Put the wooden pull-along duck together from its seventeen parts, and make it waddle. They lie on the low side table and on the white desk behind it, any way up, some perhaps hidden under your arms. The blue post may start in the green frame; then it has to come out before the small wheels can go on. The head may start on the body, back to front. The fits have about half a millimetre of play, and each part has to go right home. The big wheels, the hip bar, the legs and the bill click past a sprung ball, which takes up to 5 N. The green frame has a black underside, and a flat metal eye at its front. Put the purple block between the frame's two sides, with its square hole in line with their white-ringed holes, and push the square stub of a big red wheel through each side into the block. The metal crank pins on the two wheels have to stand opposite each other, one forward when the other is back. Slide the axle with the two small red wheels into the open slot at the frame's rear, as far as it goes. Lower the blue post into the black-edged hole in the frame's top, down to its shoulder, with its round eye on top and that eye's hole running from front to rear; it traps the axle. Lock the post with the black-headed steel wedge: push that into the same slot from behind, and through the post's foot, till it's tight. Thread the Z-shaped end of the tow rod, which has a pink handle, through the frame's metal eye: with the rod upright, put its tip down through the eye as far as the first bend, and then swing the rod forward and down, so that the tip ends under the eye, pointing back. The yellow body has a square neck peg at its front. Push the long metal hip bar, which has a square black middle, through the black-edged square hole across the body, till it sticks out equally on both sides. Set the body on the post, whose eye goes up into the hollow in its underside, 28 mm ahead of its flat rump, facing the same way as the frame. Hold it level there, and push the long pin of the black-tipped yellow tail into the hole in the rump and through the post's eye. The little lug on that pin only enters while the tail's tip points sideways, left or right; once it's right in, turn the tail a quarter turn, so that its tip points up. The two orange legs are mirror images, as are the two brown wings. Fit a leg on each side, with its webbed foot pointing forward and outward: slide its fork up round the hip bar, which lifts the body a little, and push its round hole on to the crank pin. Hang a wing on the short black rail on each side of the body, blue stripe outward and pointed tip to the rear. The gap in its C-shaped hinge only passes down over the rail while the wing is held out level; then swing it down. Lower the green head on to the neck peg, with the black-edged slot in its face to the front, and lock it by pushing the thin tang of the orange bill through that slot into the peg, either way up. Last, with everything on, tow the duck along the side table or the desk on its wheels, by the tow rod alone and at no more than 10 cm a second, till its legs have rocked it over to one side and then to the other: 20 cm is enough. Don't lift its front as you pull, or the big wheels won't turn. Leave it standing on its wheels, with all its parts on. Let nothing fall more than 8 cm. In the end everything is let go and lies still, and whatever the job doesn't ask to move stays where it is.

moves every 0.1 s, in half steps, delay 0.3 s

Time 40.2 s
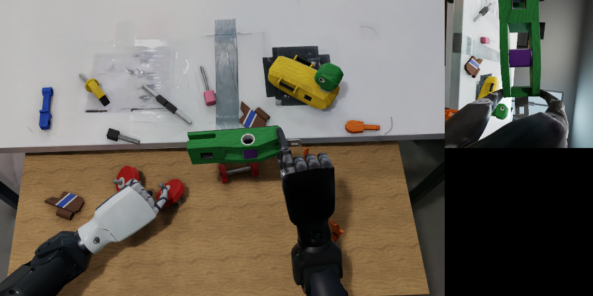C565 R527683334473515595491401513051e556708230 L468727329547566559580440505030e398694248

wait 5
L504508506
L509512511
L511514515
L513510513
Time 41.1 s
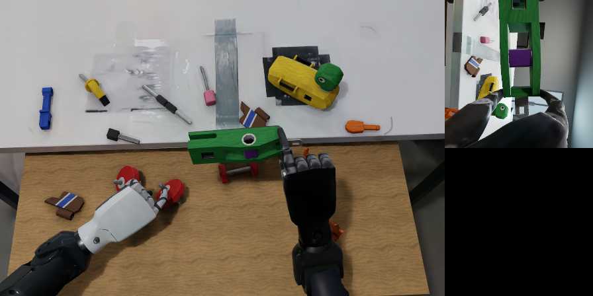C565 R527683334473515595491401513051e556708229 L468728329547566559580440504030e399695248

L511510511
L511508511
L511508511
L511508509
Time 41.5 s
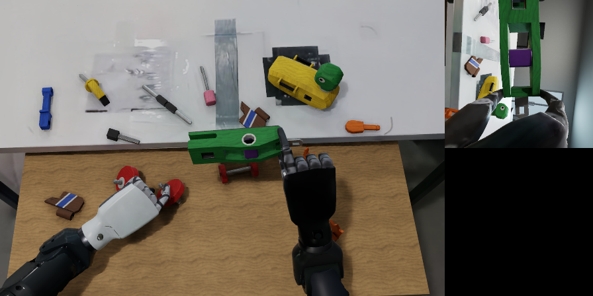C565 R527683334473515595491401513051e556708229 L469730331546566559580440505030e401696249

L508504505
L506502504
L504500502502500502468
L504500502502500502468
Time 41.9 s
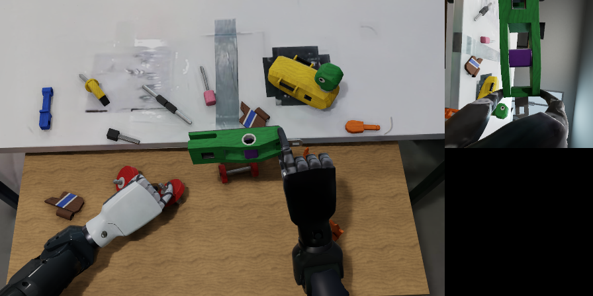C565 R527683334473515595491401513051e556708229 L471731333546566559579440505030e403696251

L502500500500500500489
hold
hold
hold
